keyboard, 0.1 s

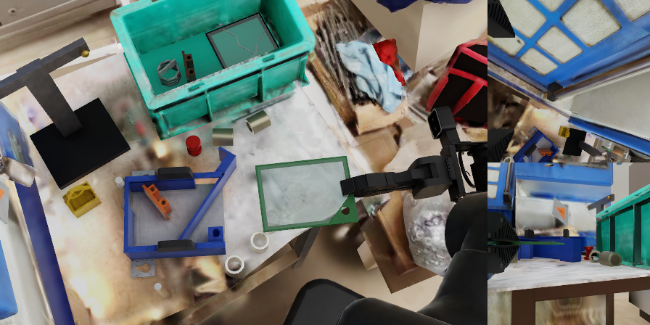R 187 984 318, -99 0 -13, 0 100 0, 4. L -174 492 -144, -45 82 36, 62 -1 79, 108. Camera 1032, 0 94 35, 100 0 0

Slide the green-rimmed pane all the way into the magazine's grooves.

R> a7 r2 s6 e1 x4
